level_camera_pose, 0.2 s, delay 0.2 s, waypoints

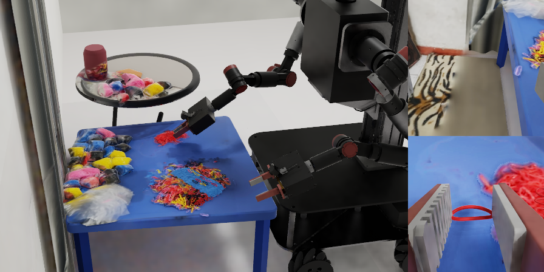R -100 1055 1853, -79 61 -4, -5 0 100, 22. L 156 977 1380, -91 37 -17, -18 -1 98, 70. Camera 1118, 0 50 87, 100 0 0
R475764713421561496495500600022 L539744595409537483482499598070

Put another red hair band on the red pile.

R468768734421559518522500597018
